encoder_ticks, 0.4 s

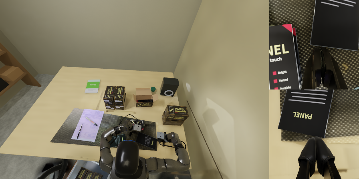R joints -4 -95 14 -3 39 -5 68, 195 -230 40, 1 57 -82, 99 -12 -7, 0. L joints -76 30 -60 5 -22 48 -61, 253 -51 42, -16 -53 -83, -97 23 4, 0. Camera -72 -17 1042, 64 0 -77, 2 -100 2
2008,963,2210,2015,2486,1993,2816,0,1186,2389,1365,2099,1795,2589,1358,0

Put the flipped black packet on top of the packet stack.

2230,910,2079,2039,2487,1685,2675,0,1253,2481,1400,2013,1853,2337,1365,0
